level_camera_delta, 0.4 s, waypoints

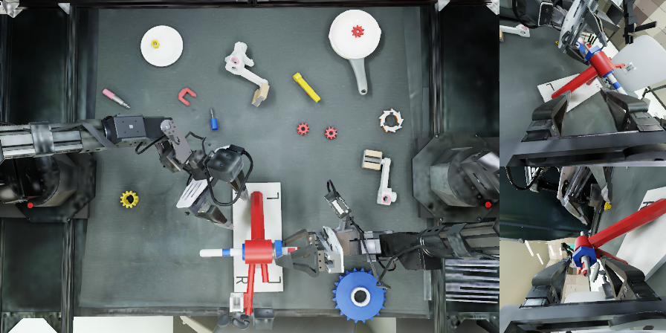R 50 688 -129, -100 1 -5, 0 99 14, 60. L -34 706 -48, 60 45 -66, -45 -49 -75, 61. Camera 832, -1 100 6, 100 1 0

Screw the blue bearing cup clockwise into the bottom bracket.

R501496505616500505501 L500500500500500500501
